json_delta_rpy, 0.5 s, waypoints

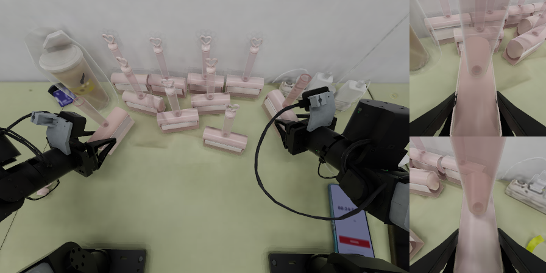R 328 -204 74, 78 28 -55, 33 -94 0, 46. L 275 262 67, 75 -38 -54, -42 -91 5, 46. Camera 103 1 451, 43 1 -90, 2 -100 -1

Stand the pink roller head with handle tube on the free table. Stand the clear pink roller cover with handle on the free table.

{"right": {"position": {"x": -70.2, "y": 3.3, "z": -7.3}, "rotation": {"roll": 1.3, "pitch": 0.9, "yaw": 15.8}, "grip": 0.43}, "left": {"position": {"x": -32.4, "y": -35.3, "z": -9.3}, "rotation": {"roll": -0.3, "pitch": 1.2, "yaw": -7.8}, "grip": 0.44}}
